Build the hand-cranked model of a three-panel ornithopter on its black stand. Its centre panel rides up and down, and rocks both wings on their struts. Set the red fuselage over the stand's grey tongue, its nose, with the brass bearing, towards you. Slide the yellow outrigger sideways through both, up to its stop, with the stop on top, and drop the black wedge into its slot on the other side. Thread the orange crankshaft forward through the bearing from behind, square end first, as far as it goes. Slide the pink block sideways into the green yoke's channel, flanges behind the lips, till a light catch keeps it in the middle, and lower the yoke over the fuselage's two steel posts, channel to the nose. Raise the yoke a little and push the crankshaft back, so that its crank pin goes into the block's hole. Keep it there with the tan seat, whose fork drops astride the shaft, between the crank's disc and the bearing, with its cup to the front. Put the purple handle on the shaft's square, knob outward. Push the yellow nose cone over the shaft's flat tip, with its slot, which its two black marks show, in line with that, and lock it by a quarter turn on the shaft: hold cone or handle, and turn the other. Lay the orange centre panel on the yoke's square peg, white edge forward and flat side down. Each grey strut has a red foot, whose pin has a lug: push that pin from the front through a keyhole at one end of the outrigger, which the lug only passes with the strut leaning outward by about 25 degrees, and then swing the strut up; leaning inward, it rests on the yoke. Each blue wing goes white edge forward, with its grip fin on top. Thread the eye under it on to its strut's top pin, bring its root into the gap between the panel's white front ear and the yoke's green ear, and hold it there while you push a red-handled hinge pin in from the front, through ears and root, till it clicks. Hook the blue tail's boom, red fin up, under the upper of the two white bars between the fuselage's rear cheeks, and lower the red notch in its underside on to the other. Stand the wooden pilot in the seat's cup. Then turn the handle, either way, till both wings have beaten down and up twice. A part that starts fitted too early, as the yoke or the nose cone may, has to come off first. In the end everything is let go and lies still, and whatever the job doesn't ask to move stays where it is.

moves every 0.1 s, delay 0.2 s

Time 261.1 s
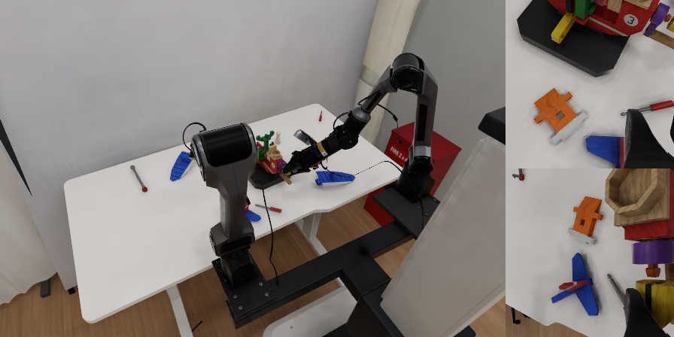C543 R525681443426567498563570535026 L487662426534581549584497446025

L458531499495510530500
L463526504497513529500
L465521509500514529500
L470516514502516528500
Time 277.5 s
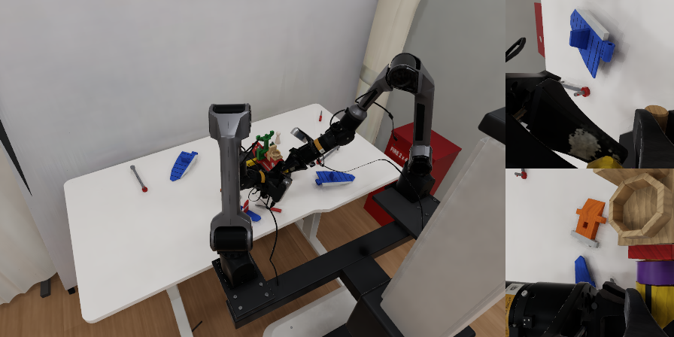C543 R523681445426567494561571535026 L531690439575550543458586472014

L481493491
L481490491
L483487492
L484484494
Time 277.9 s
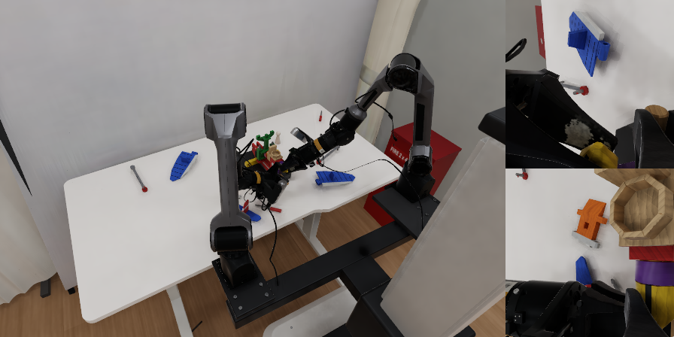C543 R523681445425566494561572534026 L526688437575550543458587473014

L487480496
L490477497
L493478499
L496479501
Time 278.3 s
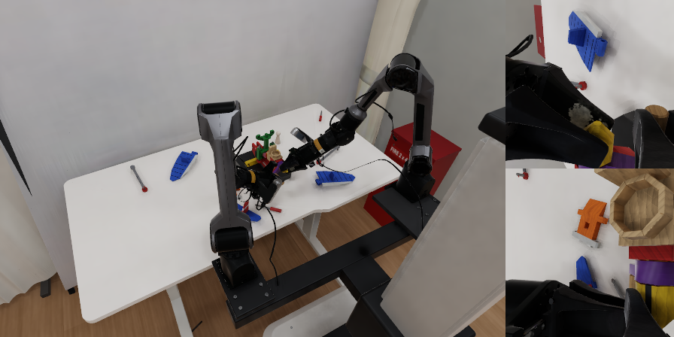C543 R523681445425566494561572534026 L522684435574552542457586472014

L498486501
L499491501
L500493502
L500493502
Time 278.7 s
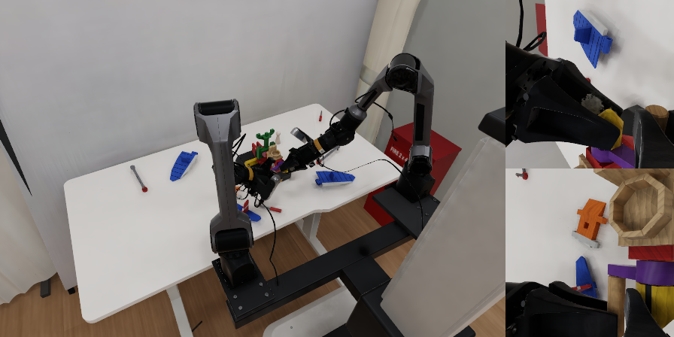C543 R523681445425566494561571534026 L521681434574552543457586471014

L500493502
L500493502
L500494502
L500496502
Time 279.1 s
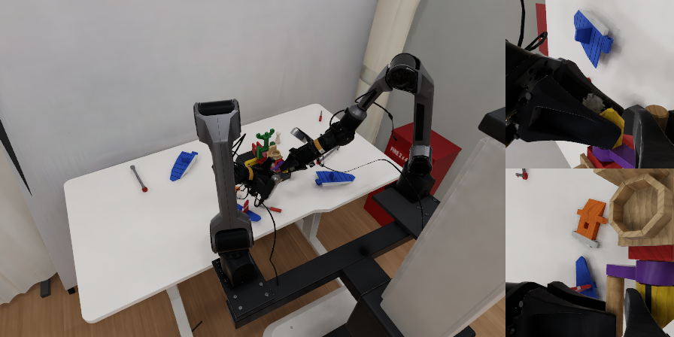C543 R523681445425566494561571534026 L521681434574552543457586471014

L500496502
L500497502
L500497501
L500498501
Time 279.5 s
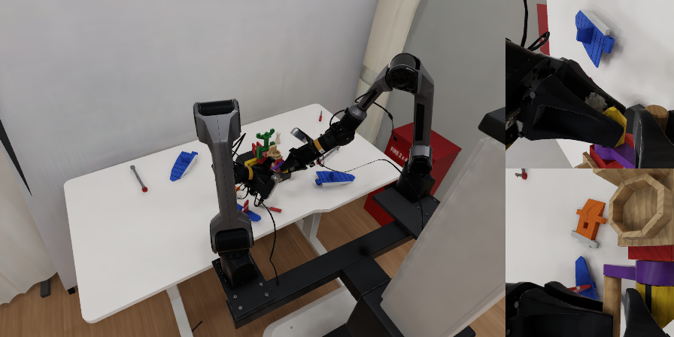C543 R523681446426567494561571534026 L521680434574551543457586472014

L500498502
hold
hold
R500499500500500500514
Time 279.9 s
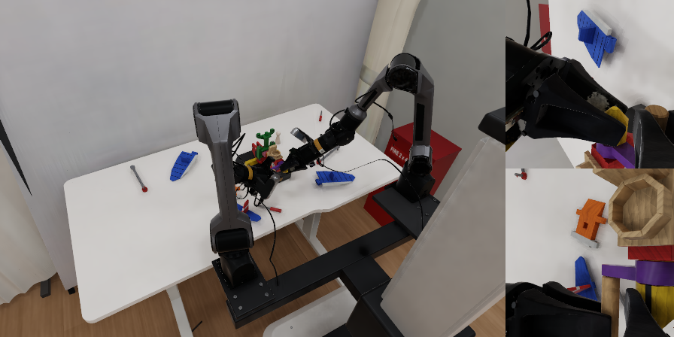C543 R523681446426567494561571534026 L521680434575551543458586472014

R500499500500500500509
hold
R499500496 L499502501
R499500495 L499502500
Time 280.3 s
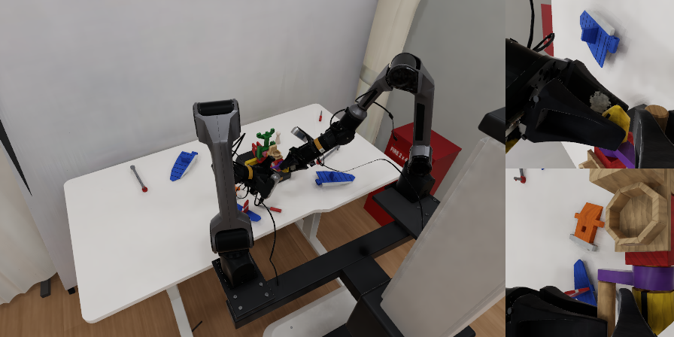C543 R523681447426567496562571534035 L521679434575550543458587472014

R499500496 L499502500
R499500497 L499502500
R499500497 L499502500
R499500497
R499500498
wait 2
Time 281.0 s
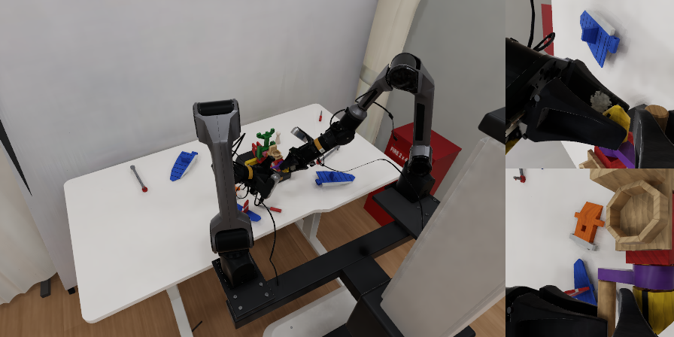C543 R523681446426567495562571534035 L521679434575550543458587472014

hold
R505495500
R511491500
R518486500 L500502501
R524486500 L500502501
R520492501 L501508501
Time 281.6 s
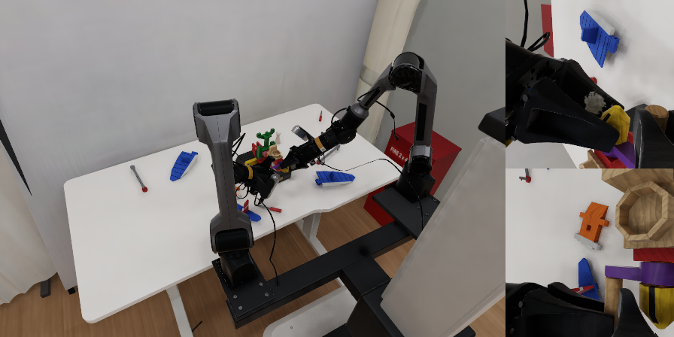C543 R524678446424565495560572535035 L521679434575550543458587473014

R514499501499500497500 L502514502
R509504501500500497500 L505519504
R507505501500501497500 L507520506
R506504501 L511518508
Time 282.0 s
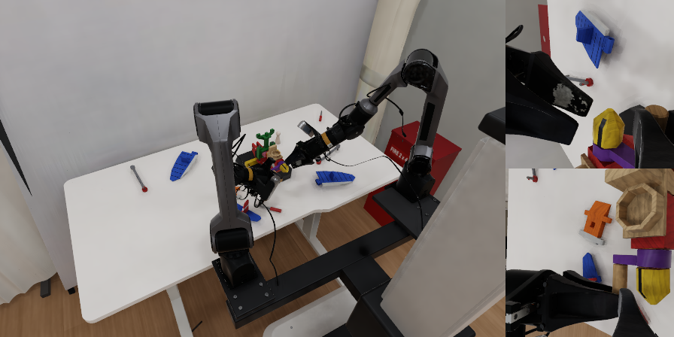C543 R528674446424565494559573535035 L522683434575551543457586473014

R507504501 L513514509
R505503501 L510509507
R503502501 L509506507
L509504507
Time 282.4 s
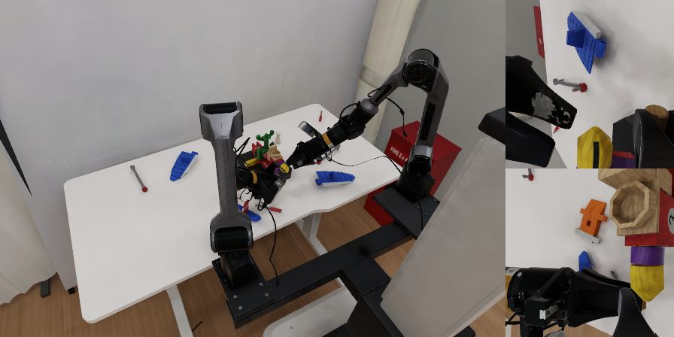C543 R529675446425566495561571535035 L525688436575551542456586474014

L510503507
L509502507
L506501505
L506501505
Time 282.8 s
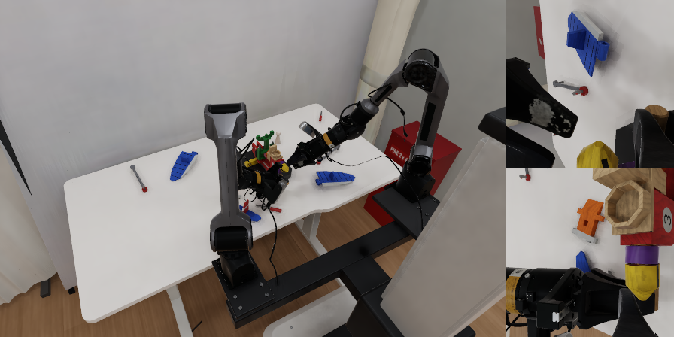C543 R529675446426567495561571534035 L528689438575550543457586474014

L507500505
L507500506
L505500504
L502500503
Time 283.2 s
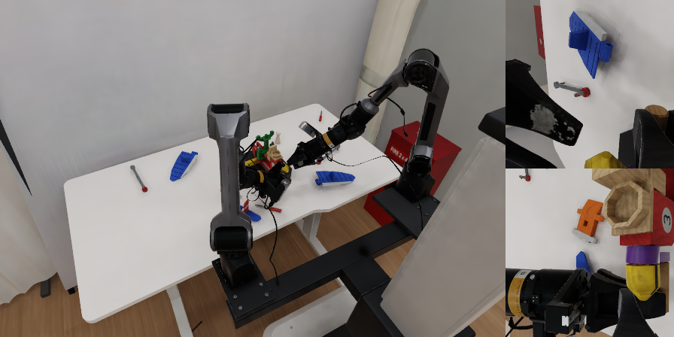C543 R529675446426567495561571534035 L530689439575551543457586474014

hold
hold
L500500501499499499514
L500500502499499499512
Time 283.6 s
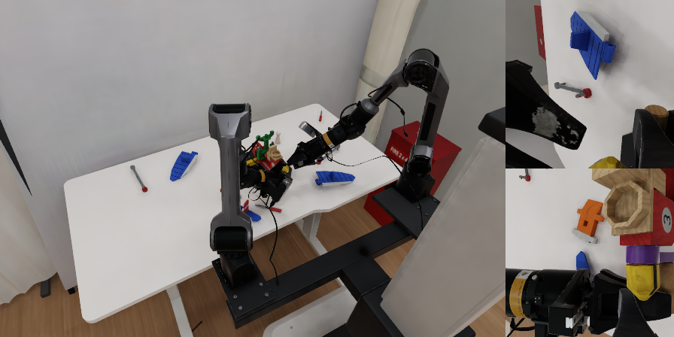C543 R529675446426567495561571534035 L531689440575551543457586474014

L500501500499499499505
hold
hold
hold
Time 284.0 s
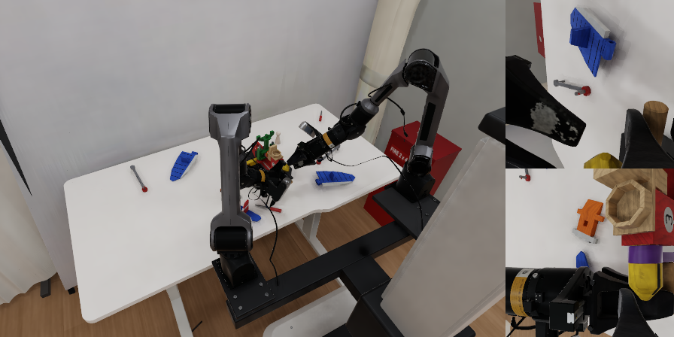C543 R529675446426567495561571534035 L531689440574551543457586473026

hold
hold
L501499499
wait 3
R505499504502498500500 L497497497
R510499508505497501500 L493495495
R524498518513493502500 L485489490499499500500
R534497524521489503500 L478483486498498500500
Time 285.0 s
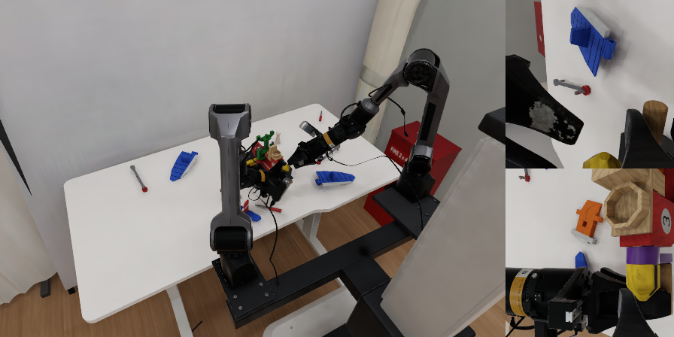C543 R531675448426567496562570536035 L530689440575550544458587472026

R538496527527485503500 L472476486494493500500
R537496526530483503500 L470474487490487500500
R520495528531483502500 L468474488486481499500
R504494531532483502500 L467476488484477498500
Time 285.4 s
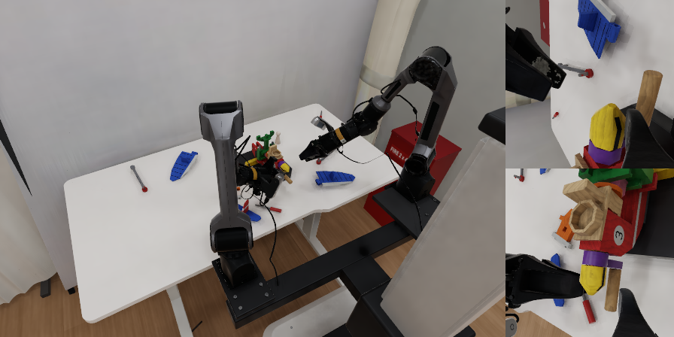C543 R544675457425566504555559559035 L521681439571550549464586465026

R489494536531484501500 L467482490484475497540
R480495541531484500500 L469487492484474496540
R480496535524488500500 L472497498485474494540
R484498528518492500500 L474504504486473493531
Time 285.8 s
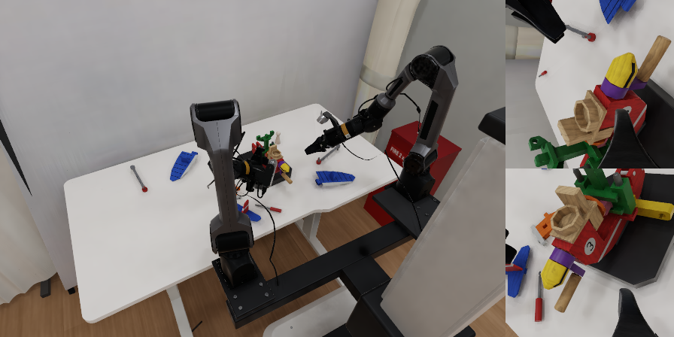C543 R544674468424564511541534585035 L511672438559555559481581444060

R491500517510496500500 L475509507487472492518
R495500510505499500500 L475510508487472492506
R496500506 L476511506487473491500
R496500505 L479513503486474491500
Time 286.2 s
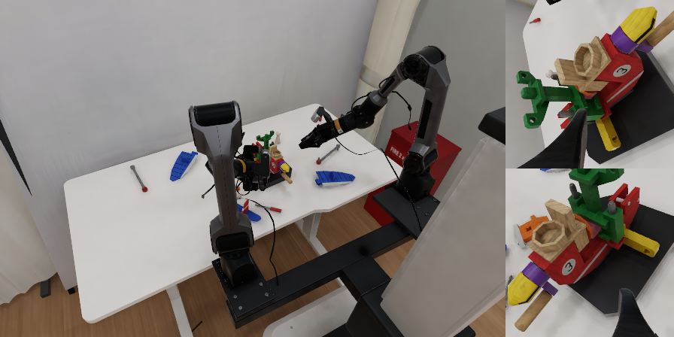C543 R541673473423562515534521592035 L503672441545558568509572432091

R496500504 L480515500486474490500
R496500504 L480516498486474490500
R497500503 L480517496486474489500
R498500502 L481519493486474489500
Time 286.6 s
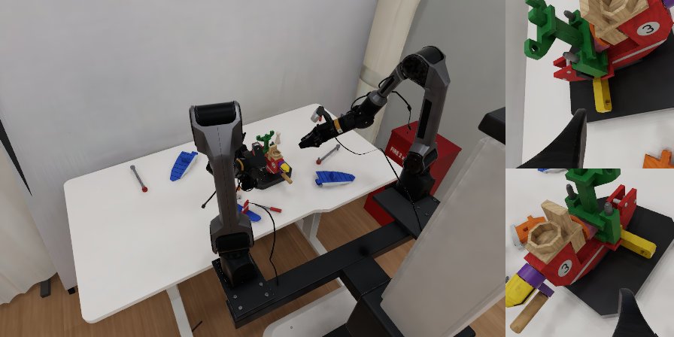C543 R541673475423562516535520591035 L496674445531562572539561431091

L483521491486474488500
L483522489486474488500
L484522486486475488500
L485522485486475488500
